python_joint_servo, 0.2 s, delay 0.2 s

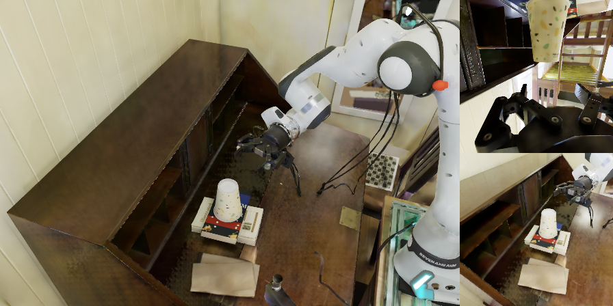R joints -21 24 -11 -125 83 82 -149, 539 -10 193, 35 94 -2, -94 35 1, 88. Camera 315 693 901, 27 -69 -67, -93 -37 0
arm.servo_j([-0.358, 0.412, -0.199, -2.176, 1.446, 1.425, -2.599])
arm.gripper.move(0.088)

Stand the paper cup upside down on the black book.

finish()
